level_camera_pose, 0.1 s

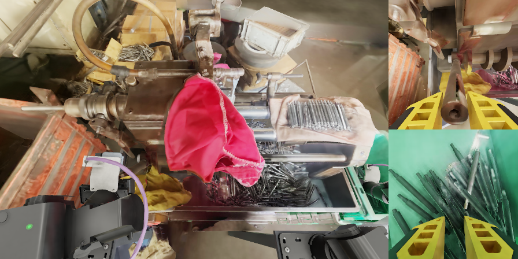R 758 865 184, 19 85 49, 98 -13 -16, 20. L -189 456 103, -2 74 67, 100 6 -3, 26. Camera 539, -1 88 48, 100 1 0
R689716296519585549598487484020 L453614276498574567600506497026

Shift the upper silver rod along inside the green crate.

R692701296520585549598487482020 L453614276498574567600506497000
